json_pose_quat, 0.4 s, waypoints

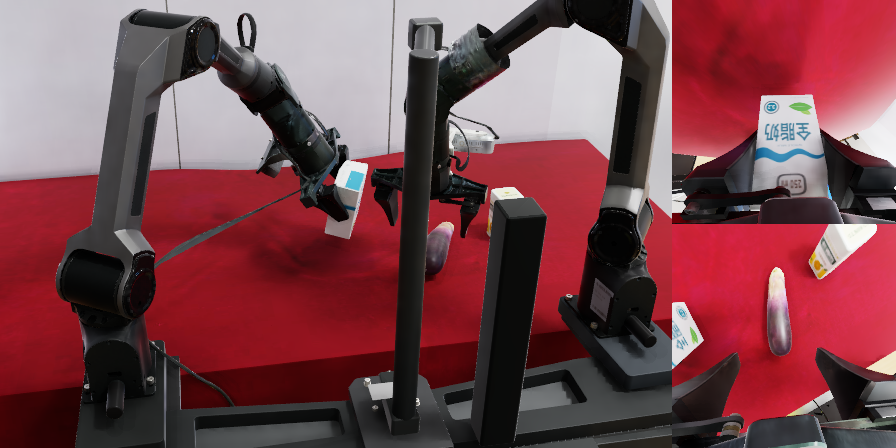R 220 -134 94, 22 -13 -97, -50 -86 0, 99. L 321 -27 89, 1 -53 -85, 88 -40 25, 63. Camera -820 213 711, 85 -17 -50, -19 -98 0
{"right": {"position": [0.220, -0.134, 0.094], "rotation": [0.033, 0.957, -0.259, 0.123], "gripper": 0.099}, "left": {"position": [0.321, -0.027, 0.089], "rotation": [0.237, 0.824, 0.496, -0.139], "gripper": 0.063}}

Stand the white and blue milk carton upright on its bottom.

{"right": {"position": [0.220, -0.135, 0.095], "rotation": [0.036, 0.957, -0.258, 0.124], "gripper": 0.100}, "left": {"position": [0.322, -0.030, 0.090], "rotation": [0.226, 0.739, 0.583, -0.253], "gripper": 0.052}}
